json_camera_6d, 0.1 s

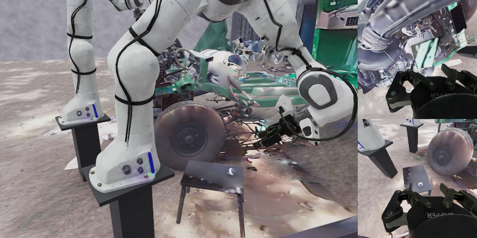R 298 86 852, -68 46 57, 47 -31 82, 88. L -243 -545 1588, 13 92 36, -42 38 -82, 88. Camera 761, 0 -93 -35
{"right": {"position": [0.298, 0.086, 0.852], "rotation": [-0.557, -0.830, 0.003, 0.473, -0.314, 0.823], "gripper": 0.088}, "left": {"position": [-0.243, -0.545, 1.588], "rotation": [0.899, 0.049, -0.435, -0.419, 0.383, -0.823], "gripper": 0.088}}

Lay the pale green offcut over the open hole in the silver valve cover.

{"right": {"position": [0.298, 0.086, 0.852], "rotation": [-0.557, -0.830, 0.003, 0.473, -0.314, 0.823], "gripper": 0.088}, "left": {"position": [-0.276, -0.586, 1.569], "rotation": [0.906, 0.066, -0.417, -0.411, 0.367, -0.835], "gripper": 0.088}}
